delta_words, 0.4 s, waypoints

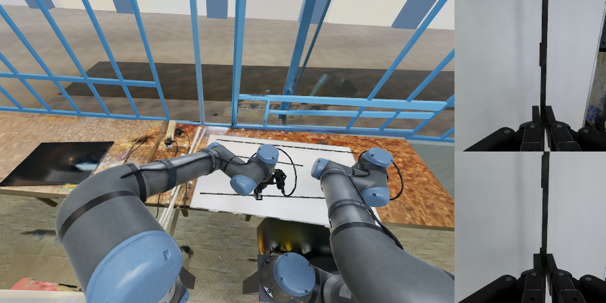R 527 755 361, 3 100 0, -4 0 -100, 7. L 157 765 377, 2 100 0, -3 0 -100, 7. Camera 899, 2 77 64, 100 -3 0

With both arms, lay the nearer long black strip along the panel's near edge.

R left 1 down 5 near 28 cw 2 close 7 L down 4 near 13 cw 3 close 7
